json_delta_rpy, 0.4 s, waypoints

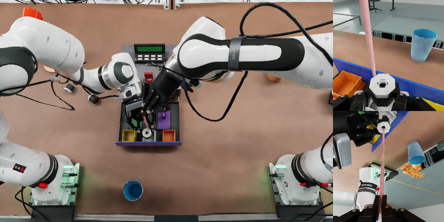R 161 106 339, -47 59 -66, -79 -62 1, 7. L 152 116 97, -82 -29 -50, -33 94 1, 40. Camera -99 22 1033, 36 1 -93, 0 -100 -1

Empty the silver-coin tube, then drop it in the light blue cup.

{"right": {"position": {"x": -0.3, "y": 3.5, "z": -12.3}, "rotation": {"roll": 1.1, "pitch": 0.2, "yaw": 0.9}, "grip": 0.00}, "left": {"position": {"x": 2.1, "y": -3.9, "z": -3.7}, "rotation": {"roll": -1.2, "pitch": 0.5, "yaw": 0.7}, "grip": 0.01}}
